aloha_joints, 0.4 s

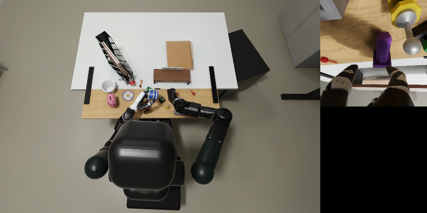R joints -64 -37 82 -9 -77 -5 46, 487 -130 48, 63 -19 -75, 24 97 -5, 45, tips 9 38 211, 15 96 203, -3 55 138, -25 64 135, -47 75 136. L joints -17 8 -18 -8 1 12 -6, 432 5 163, 19 -91 38, 98 15 -14, 61, tips 5 34 182, 15 144 186, 25 88 133, 47 96 126, 69 107 120. Camera 31 -35 1120, 32 0 -95, 4 -100 1
[-0.303, 0.148, -0.321, -0.138, 0.024, 0.211, -0.102, 0.64, 0.005, 0.034, 0.182, 0.015, 0.144, 0.186, 0.025, 0.088, 0.133, 0.047, 0.096, 0.126, 0.069, 0.107, 0.120, -1.110, -0.645, 1.426, -0.158, -1.352, -0.085, 0.801, 0.47, 0.009, 0.038, 0.211, 0.015, 0.096, 0.203, -0.003, 0.055, 0.138, -0.025, 0.064, 0.135, -0.047, 0.075, 0.136]

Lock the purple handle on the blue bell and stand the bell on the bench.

[-0.303, 0.148, -0.321, -0.138, 0.024, 0.211, -0.102, 0.16, 0.004, 0.034, 0.182, 0.015, 0.144, 0.186, 0.025, 0.088, 0.133, 0.047, 0.096, 0.126, 0.069, 0.107, 0.120, -1.092, -0.601, 1.439, -0.092, -1.372, -0.081, 0.757, 0.45, 0.009, 0.038, 0.211, 0.015, 0.096, 0.203, -0.003, 0.055, 0.138, -0.025, 0.064, 0.135, -0.047, 0.075, 0.135]
